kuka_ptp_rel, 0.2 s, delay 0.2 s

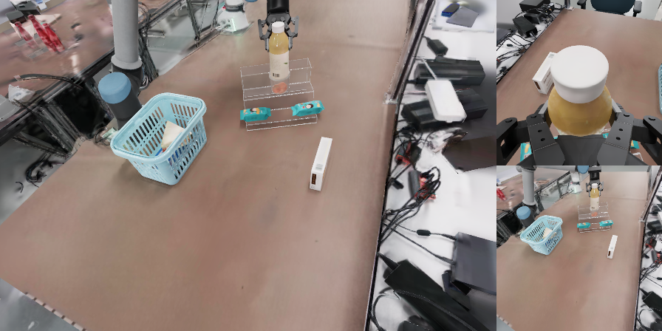R joints -152 -67 79 -92 -139 103, 575 241 317, 25 -72 -64, -94 -33 0, 61. Camera 875 -595 759, -33 56 -76, 91 39 -11

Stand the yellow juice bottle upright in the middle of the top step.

PTP_REL {A1 5.07, A2 -0.11, A3 -0.18, A4 0.21, A5 -0.23, A6 -0.61}
GRIP(41.0)
